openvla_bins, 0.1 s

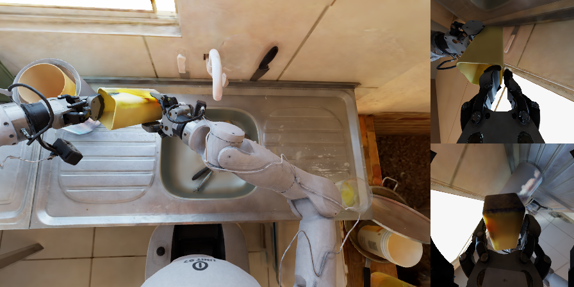R -179 -97 640, -80 -44 42, -27 88 39, 81. L -284 -99 565, 64 -35 69, -75 -49 45, 5. Camera 866, 8 -21 -97

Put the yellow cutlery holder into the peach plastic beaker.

128 128 128 128 128 128 95 128 128 128 128 128 128 0
